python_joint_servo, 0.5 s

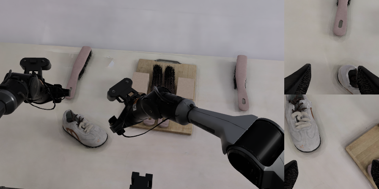R joints 52 106 -76 0 30 0, 293 79 145, 34 45 -83, 79 -61 0, 93. L joints 3 73 -46 3 30 -8, 323 325 171, 54 8 -84, 13 -99 -1, 58. Camera -222 -38 885, 63 8 -77, 13 -99 0
right.servo_j([0.906, 1.857, -1.335, 0.004, 0.520, -0.005])
right.gripper.move(0.093)
left.servo_j([0.060, 1.269, -0.797, 0.056, 0.529, -0.132])
left.gripper.move(0.058)

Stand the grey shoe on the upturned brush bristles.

right.servo_j([1.017, 2.271, -1.920, 0.085, 0.676, -0.153])
right.gripper.move(0.094)
left.servo_j([0.541, 1.118, -0.711, -0.425, 0.664, 0.625])
left.gripper.move(0.052)
